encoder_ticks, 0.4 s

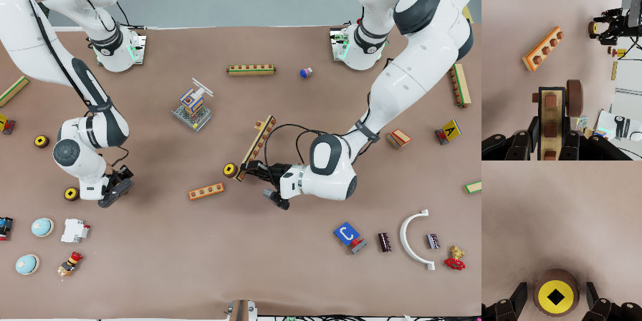R joints 6 32 3 -117 -2 149 -33, 588 -429 11, 0 0 -100, 70 -71 0, 71. L joints 3 54 -39 -90 -38 130 23, 545 36 111, -32 -81 -50, -13 -48 87, 31. Camera 861 37 1038, -35 -2 -94, -1 100 -2
2114,2410,2085,721,2022,3744,1669,71,2078,2663,1600,1024,1612,3528,2315,31

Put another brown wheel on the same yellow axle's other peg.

2114,2410,2085,721,2022,3743,1669,11,2078,2663,1600,1024,1612,3528,2315,0
